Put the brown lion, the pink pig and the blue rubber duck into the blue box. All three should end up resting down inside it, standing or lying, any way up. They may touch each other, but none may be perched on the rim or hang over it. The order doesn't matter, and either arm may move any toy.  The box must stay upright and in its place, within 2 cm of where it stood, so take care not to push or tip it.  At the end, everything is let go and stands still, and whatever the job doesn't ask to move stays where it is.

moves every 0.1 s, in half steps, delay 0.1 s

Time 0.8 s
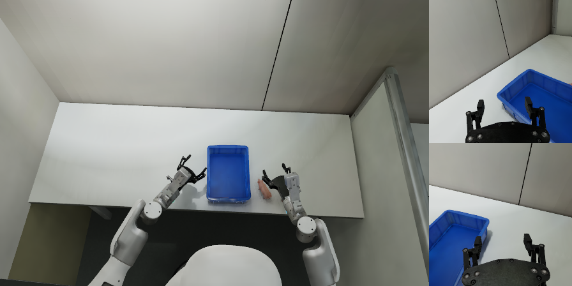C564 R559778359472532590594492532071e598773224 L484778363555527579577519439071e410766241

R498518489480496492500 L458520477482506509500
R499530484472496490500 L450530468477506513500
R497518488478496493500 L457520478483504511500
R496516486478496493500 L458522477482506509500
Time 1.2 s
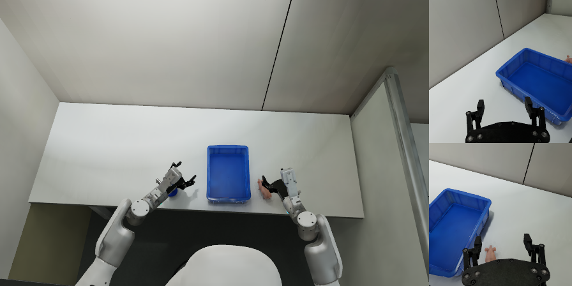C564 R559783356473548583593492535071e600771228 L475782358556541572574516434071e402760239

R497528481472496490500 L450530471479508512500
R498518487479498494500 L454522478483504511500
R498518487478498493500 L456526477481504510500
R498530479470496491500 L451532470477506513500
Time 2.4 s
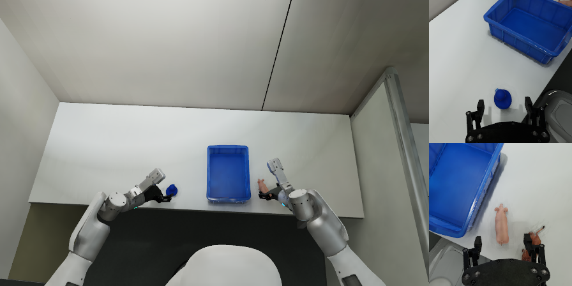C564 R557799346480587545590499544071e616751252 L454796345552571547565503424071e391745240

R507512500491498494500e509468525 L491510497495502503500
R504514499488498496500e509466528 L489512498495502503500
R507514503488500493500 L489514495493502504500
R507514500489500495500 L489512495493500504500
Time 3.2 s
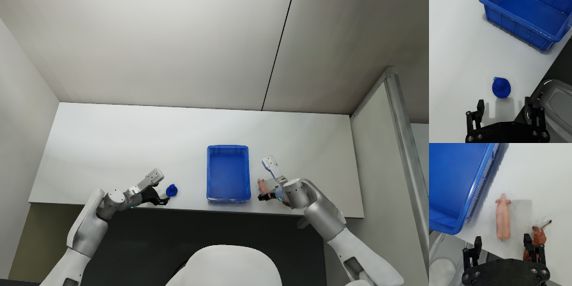C564 R559804345484594531589500545071e617741262 L451801343550576540563500422071e390744242

hold
hold
hold
R494514506500502500477 L506520508
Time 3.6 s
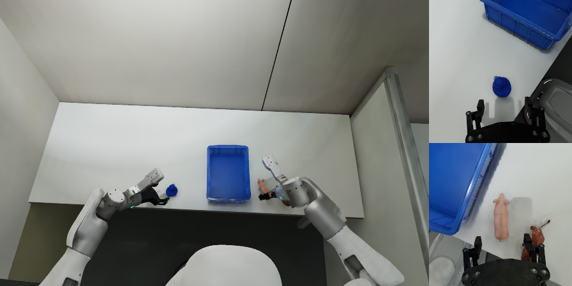C564 R559804345485594531589500545071e616740264 L451801343550576541563500422071e390744243

R490526514500504500477 L512540514
R491534516500504500485 L520550516
R493536512e496482519 L519550518
R496524505e505470518 L513528513
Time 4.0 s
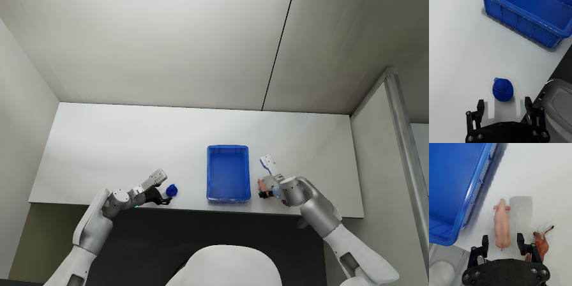C564 R556810348484594531590501544049e614741266 L454810346550577540563500422071e393748245

R504518507 L512524511
R501520509500502500500 L512526514
R497522507 L516530509
R498514504e499482513 L509516506
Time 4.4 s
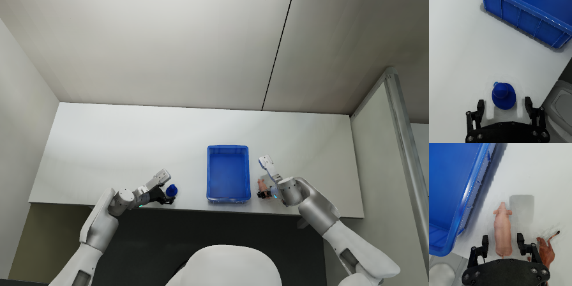C564 R556814350485594531590500543049e614738268 L456815348550577540563500422071e396751247

R501512502e502476513 L507512507
R506508506 L507514507
R505512504 L509514506
R499512503 L507512507
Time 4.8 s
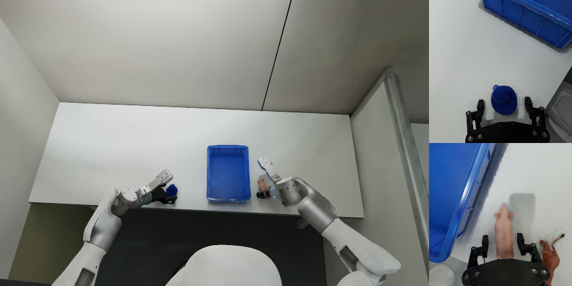C564 R556816350485594531590500543049e614735270 L457818349550577540563500422071e398753248

R497510502e498486511 L507512507
R498512501e498482511 L506512506
R503508505 L506512506
R501504502 L503506505
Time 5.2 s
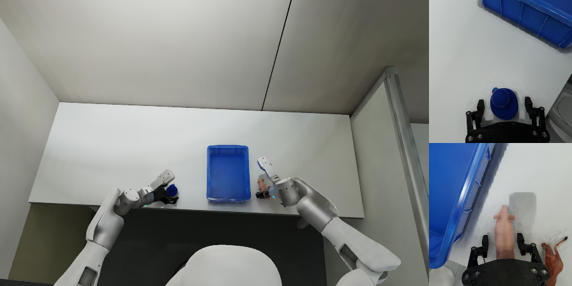C564 R556818350485594531590500543049e613734271 L458820350550577540563500422071e399754249

hold
hold
hold
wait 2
R501500502500502500460 L500500500500500500460
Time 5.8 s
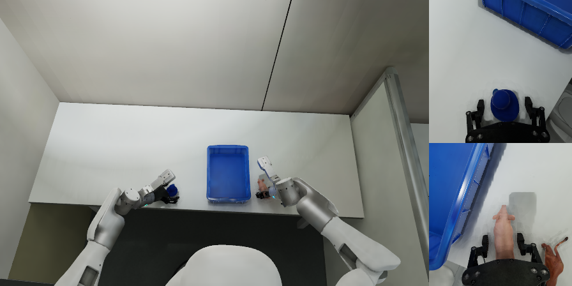C564 R556818350485594531590500543049e613734271 L459821350550577540563500422071e400754250

R501500502500502500460 L500500500500500500460
R500500500500500500463 L500500500500500500460
R500500500500500500474 L500500500500500500460
R500500500500500500474 L502500499500500500460
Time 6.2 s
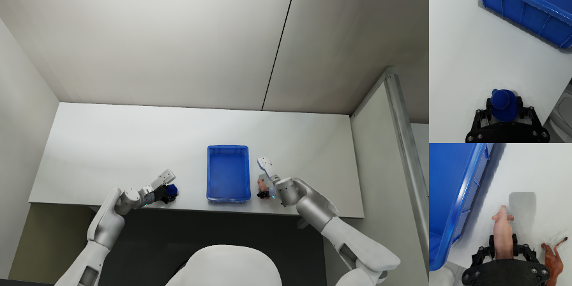C564 R556818351485594531590500543027e613734271 L459821350550577540563500422043e400754250

R500502500500500500474 L500500500500500500460
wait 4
R499470498500498500490 L502490499
R499440498500494500490 L502478499
R502422506502492499490 L500472500
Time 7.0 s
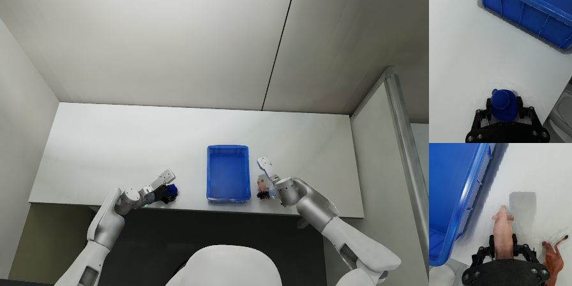C564 R555813350484594530590501545027e614732271 L459819350550577540563500422043e399754250

R500422507502484499490 L498468504500498500490
R494422506503474501490e514436510 L499466503500496500490
R497436507503478501490e512434511 L499470503
R496438508502476496490 L501472502502496499490
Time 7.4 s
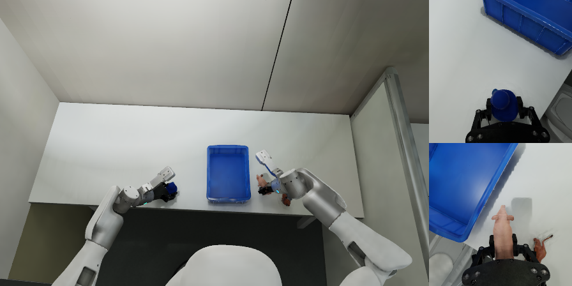C564 R554799351479594528582501557027e616723273 L459813351549577541564500423043e398753249

R486434504501472497490 L501472502500492500490
R483440507502476499490 L501476502500494500490
R472452509502476499490e484438523 L507476503500496500490
R455456508500472500490e472430530 L509474503500494500490
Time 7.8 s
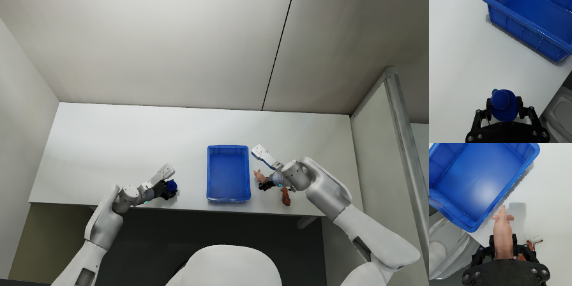C564 R549789350475594523570501571027e615713276 L459809351547577543567500426043e398753249

R464458514503476498490 L511474505
R458480513501478497490 L513474508502494499490
R441496513499472498490 L515474512500492500490
R446498512502476499490 L517476511
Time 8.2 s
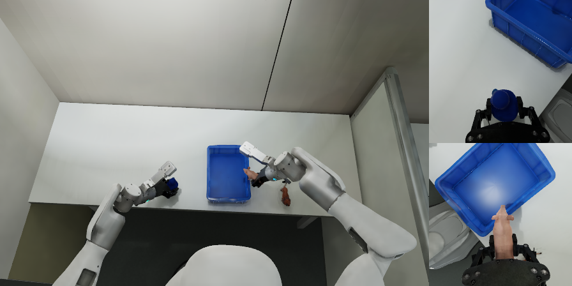C564 R538784353471594518554501584027e608705282 L462804352545577545570500429043e399754250

R457516512502478499490 L517478511502496499490
R454538511500472500490e448490530 L519478511500494500490
R461538507499476498490e452494525 L521480510
R481546508501478497490 L520482513502496499490
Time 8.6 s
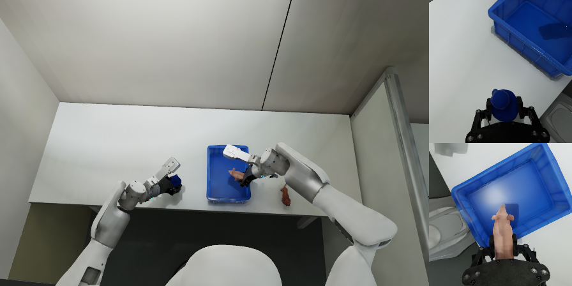C564 R528789354468594513538501592027e598704288 L465800354544577546572500431043e402756252

R481558508502474499490 L522484512502494499490
R486560500499478498490 L521486510502494499490e509502513
R493560500499478498490 L523484513500494500490e510502519
R497562502499476498490 L523488513498494501490
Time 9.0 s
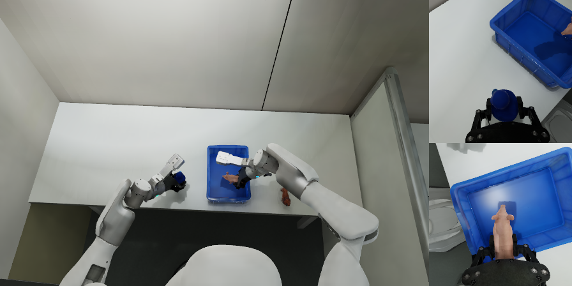C564 R524799355466594508521499598027e591707291 L469798356542577548575500434043e405757255

R500550500499482498490 L522490512
R503540501500486500490 L519494511500496500490
R504536502500486500490 L519494511500494500490
R502538499499488498490 L524492511502494499490
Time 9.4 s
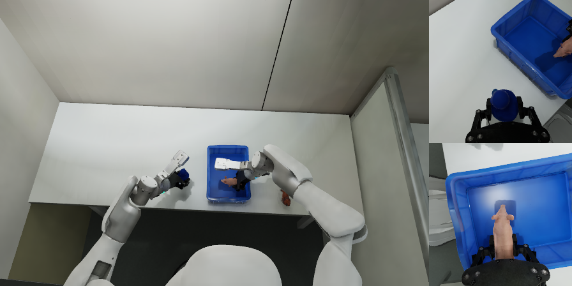C564 R524809355465594503508500600027e586711292 L474796359541577549577500437043e408759258

R503522501499494498490 L512494507e501494512
R503518501500496500490 L504496502e488486511
R503518501500494500490 L495500503
R503520498
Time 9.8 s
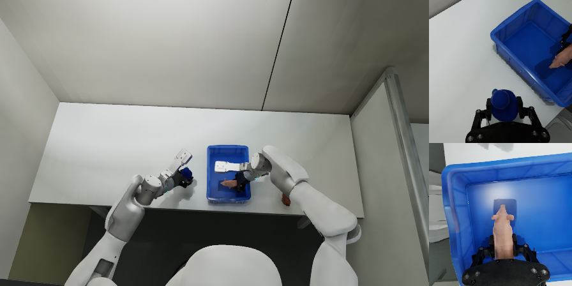C564 R524813355465594501503500600027e583714293 L476796359540576551578500438043e409759259

R503516501500496500490
R503516501
R502516499500496500490 Le487486506
R502516499499496498490 Le486484507
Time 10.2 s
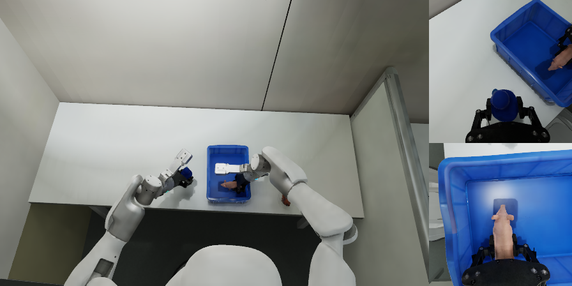C564 R524816355465594500500500600027e582716293 L476796359540576551579499438043e409758259

R502510499
R500504500
hold
hold
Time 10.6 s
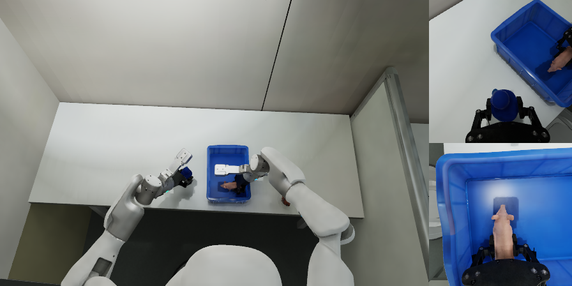C564 R524817355466594499500500600027e581717293 L475796360540576551578500438043e407757260

hold
hold
hold
hold
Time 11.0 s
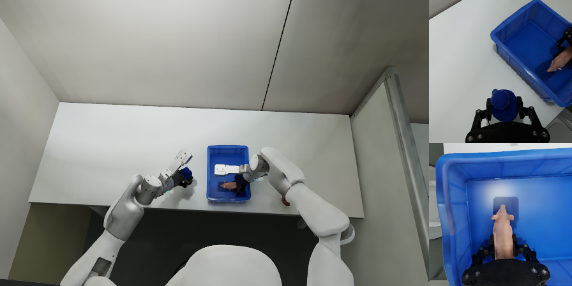C564 R524817355466594499500501600027e581717293 L475796360540576551579500438043e407757260

R501500502500500500527
R500500500500500500527
R500500500500498500524
R500500500500498500507
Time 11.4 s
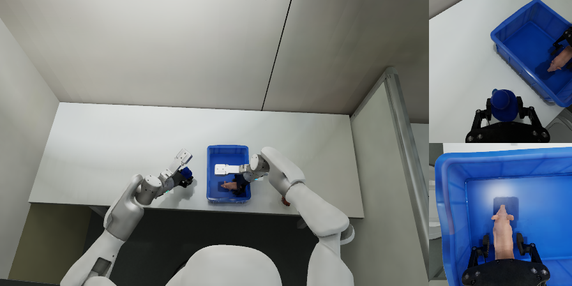C564 R524817355466594499499501600052e580717293 L475796360540576551579500438042e407757260

hold
hold
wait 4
R502470499500508500500
R503440501500516500500
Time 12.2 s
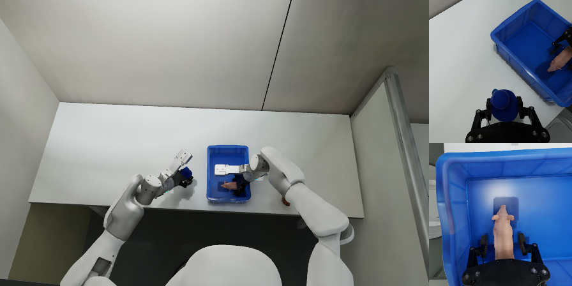C564 R524816354466594499501502600053e582716293 L475796360540576551579500438042e407757260

R502442506503512501500
R507452503503520501500 L525490510500502500490e507490524
R515452497501534502500 L552480521500504500490e521490546
R526448500501538502500 L568482527500508500490
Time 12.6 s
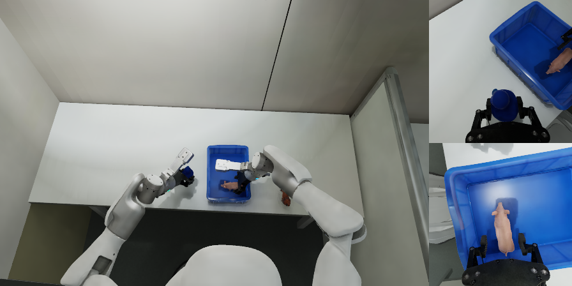C564 R527806355467594506518501598053e589710291 L480794362540576550578500437043e409756264

R530454495501534502500 L573492526500508500490
R519472497501520502500 L547498517
R524478496501522502500 L547498517500504500490
R536476493500532500500 L556500523498504501490e530486542
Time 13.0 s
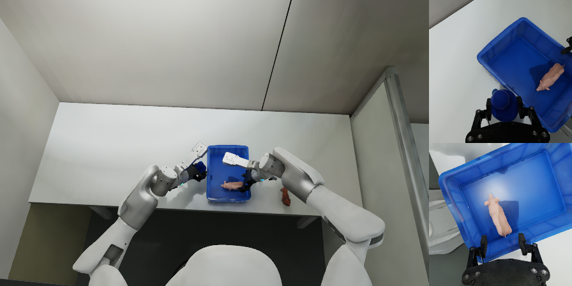C564 R531800354468594512537500593053e598708288 L491793366542576549576500434042e416755272

R530482495500524500500 L549498516e520482537
R526488492501522502500e538516477 L545498518501504502490
R539490491501530502500e545522470 L556500523501506502490
R532492493501522502500 L549498516
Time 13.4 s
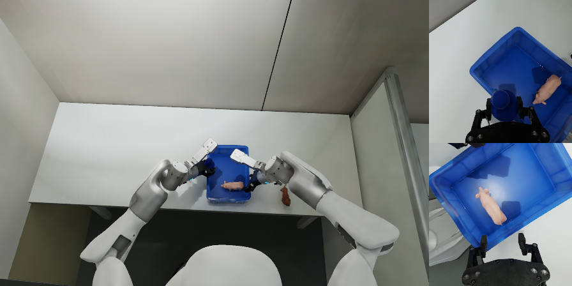C564 R540797353472594519556500583053e606709283 L502793370543577547573500432042e422753279

R528494491500522500500 L547502520500504500490
R539494491500532500500 L559508523500504500490
R534496494500522500500 L549504513e524478529
R531498492501522502500e521496481 L543514515500504500490e520476527
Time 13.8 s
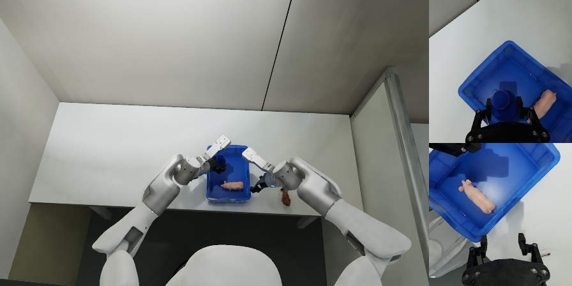C564 R546796351476594524569500572053e612712278 L512794373546577545571499430042e430751285

R542498491501532502500e528494477 L547528524501506502490
R540498495499522498500 L542522513
R534496494500522500500 L531530511
R545496492500532500500 L533544514500504500490
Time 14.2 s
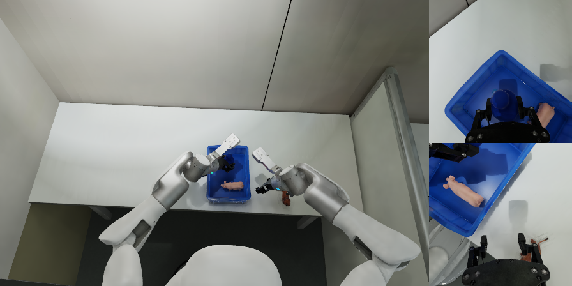C564 R553796350480594528581500559053e617712274 L519799377546576545570500429042e435748289

R557500489500538500500 L533554507498506501490
R553500489500538500500 L518550505498504501490
R553502489502538499500e522490476 L511546502500504500490
R553502489502536499500e521490477 L507542500
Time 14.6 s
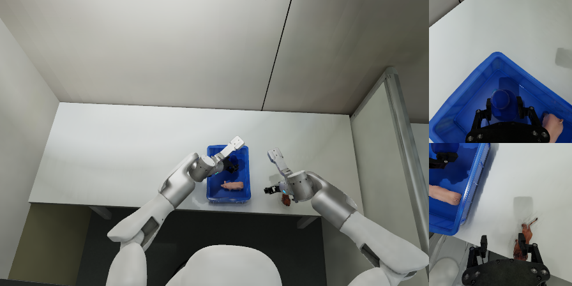C564 R564797348488594532594500533053e621713270 L524808379548576543567500426042e440748290

R536498493500522500500 L503526498
R530500495500520500500 L504524495498502501490
R530502495500522500500 L505526497
R533504492500522500500 L502526496
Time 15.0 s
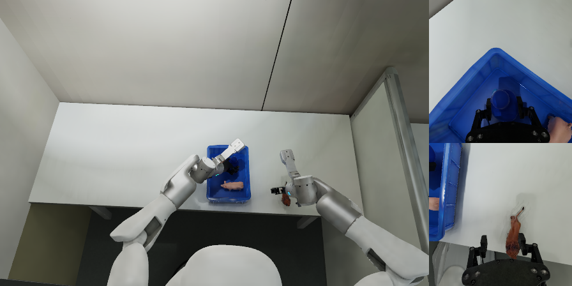C564 R571797346494594534599500517053e624713267 L524813379548576543567500425042e442749290

R523502495500514500500 L502518496498502501490
R517506496500512500500 L501518494
R512508497500512500500 L502514496
R514510496500512500500 L503514498
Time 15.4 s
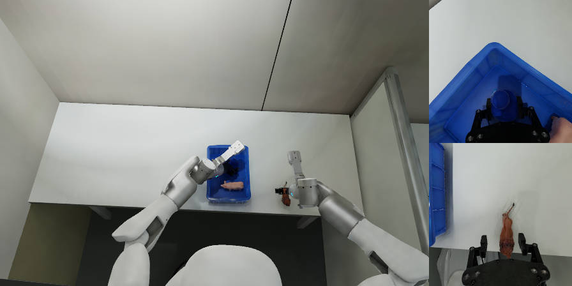C564 R574798346497594534600500507053e625713265 L524816379548577543566500425042e444749290

R514510496500512500500 L504516495500502500490
R514510496500512500500e503518493 L501516494
R514510496499512498500e503520493 L501516494
R508506497500508500500 L502512496
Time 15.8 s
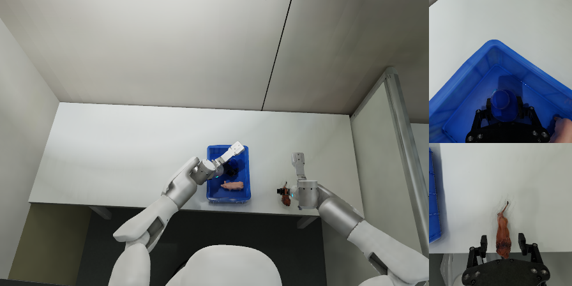C564 R577800345501594534600500499053e625715264 L524818379548577543566501425042e444749290

L504508495
L502506496
L504504495
L504504495
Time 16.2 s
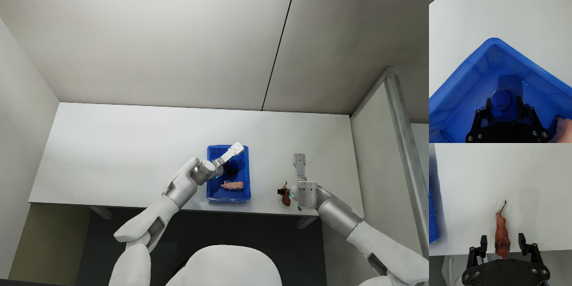C564 R577801345501594534600500498053e625716264 L524819379548577543566501425042e445749290

L502502496
hold
hold
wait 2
R501506502500500500518 L500500500500502500529
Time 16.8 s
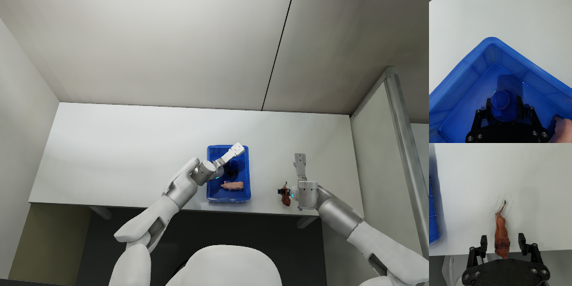C564 R577800345501594535600500497053e625716264 L525819378548577542566500425042e445749290

R499514503500500500518 L500500500500502500529
R499518503500500500512 L498500504500500500526
R497520502 L498498504500500500508
R498516501 L499468503
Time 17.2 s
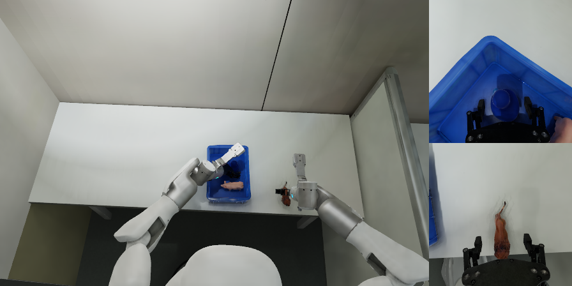C564 R577803346501594535600500497070e625717264 L524820378548577542565500424070e444749290

R498514501 L503438501
R498512501 L503418505
R498510501 L502448503
R498510501e497516499 L492452498503498498500
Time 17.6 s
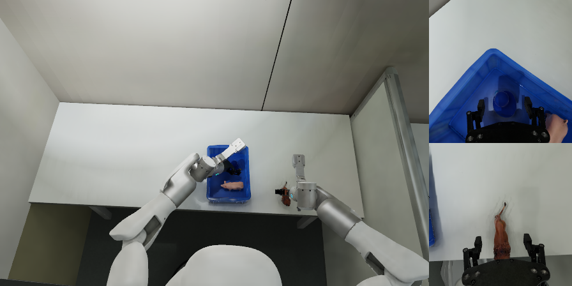C564 R578805346501594535600500497070e624718265 L525808379549577542565500424070e440747290

R497510502e497518499 L480444492502494499500
R496512501 L480432492501494497500
R497512502 L468442485502494496500
R498512504 L452450482502492496500
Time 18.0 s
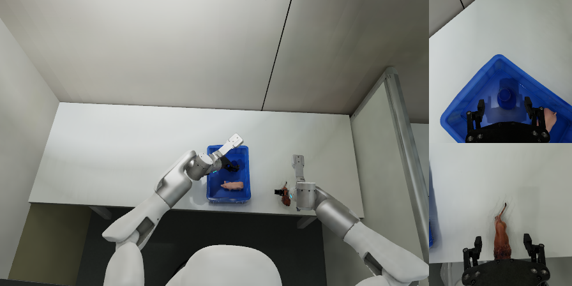C564 R577807347501594535600500497070e624720265 L520796377547576545568501427070e434747289

R498512504498498501500 L444460477501490497500
R498508501 L470474487501494497500
R499510498 L468476485501494497500e462496487
R497512499 L452468479502492499500e449494481
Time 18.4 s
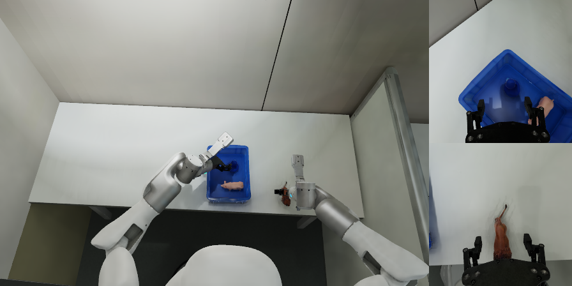C564 R577808347500594535600500498070e623721265 L511790374546574548572499431070e426749284

R498514501 L438462479504490499500
R498508501 L468476485
R498508501 L466478484501496497500
R497510502 L453468480501494497500e453484480
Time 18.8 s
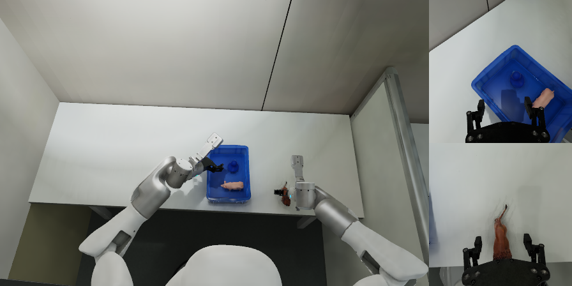C564 R578810348500594535600500498070e623722266 L502783370544573552576500435070e418748280

R497514502 L439460480503490498500e443478475
R497510499 L463474488503494501500
R497510499 L467474486502494499500
R498510501 L455470479502492499500
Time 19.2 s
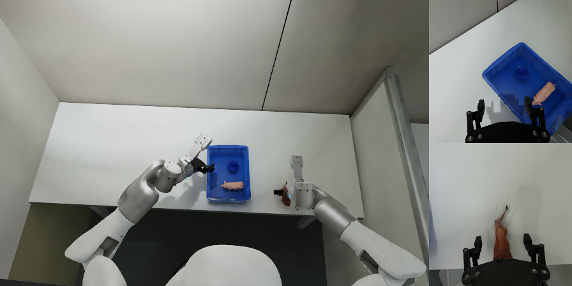C564 R577812348500594535600500498070e622722266 L493777367542572555579500439070e409745276

R498512501 L441460479503490498500e442466471
R498508501 L464476485501494497500e452458486
R497510502 L460476490503494501500
R497512502 L455468482502492499500
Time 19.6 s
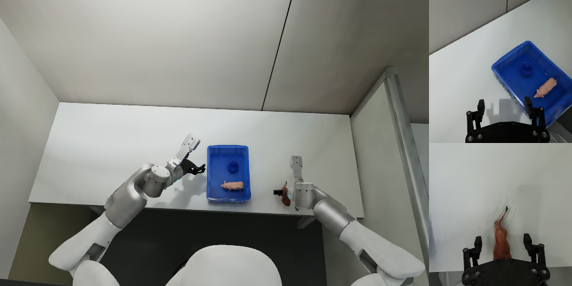C564 R577813348500594535600500498070e622723266 L484771364540571558583500444070e401740271

R497512499 L445460482503490498500
R497508499 L464474485e464460478
R497506499e499512498 L473482489502496499500e467456483
Re499510498 L470482491501496502500
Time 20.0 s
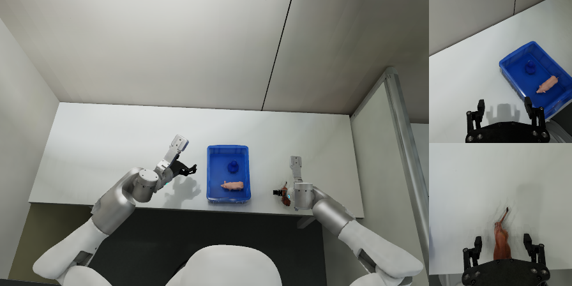C564 R577815349500594535600500498070e622724267 L476765361538569561585499448070e395735267

L473480492503496501500
L478482493
L483488492502496499500
L487492494e486476490
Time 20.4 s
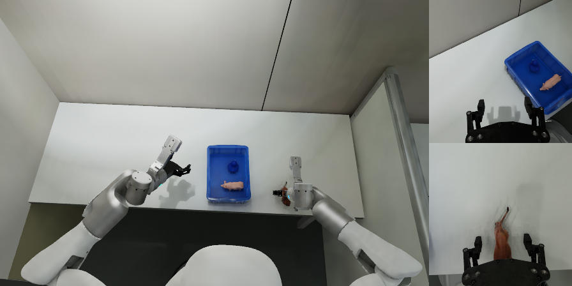C564 R577815348500594534600500498070e621725266 L471762359536569563587500450070e391731264

L489492495e486472493
L488490496
L489490495500498500500
L489492495
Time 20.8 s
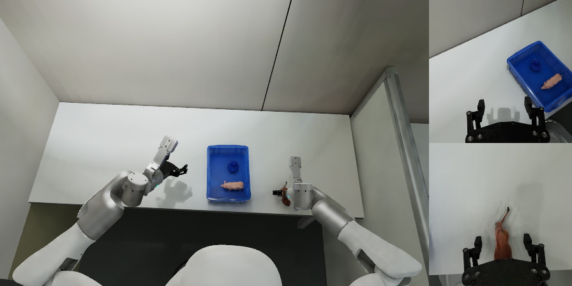C564 R577815348500594534600500498070e621725267 L468760358535569563587500451070e389727262

L494492499
L498496501
hold
hold
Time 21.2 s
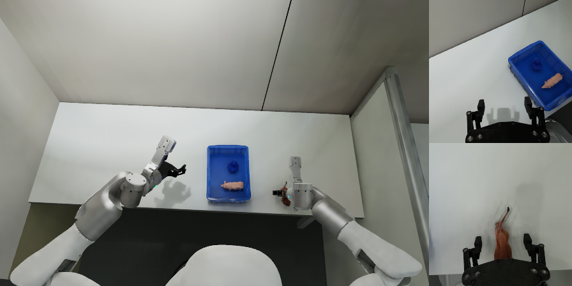C564 R577815348500594534600500498070e621725267 L468760358535569564588500452070e388727261

R501498502500500500460
R501498502500500500460
R500500500500500500460
R500500500500500500460
